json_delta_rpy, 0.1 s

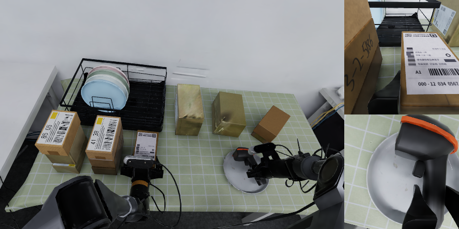R 259 -426 53, 33 5 -94, 17 -99 1, 39. L 335 -8 54, 90 -14 -42, -16 -99 -2, 79. Camera 0 4 765, 60 -16 -79, -12 -99 11

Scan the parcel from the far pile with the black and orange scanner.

{"right": {"position": {"x": 0.0, "y": 0.0, "z": -2.4}, "rotation": {"roll": -0.2, "pitch": -0.1, "yaw": -0.1}, "grip": 0.00}, "left": {"position": {"x": 0.0, "y": 0.7, "z": -3.1}, "rotation": {"roll": 0.1, "pitch": -0.1, "yaw": 0.2}, "grip": 0.39}}
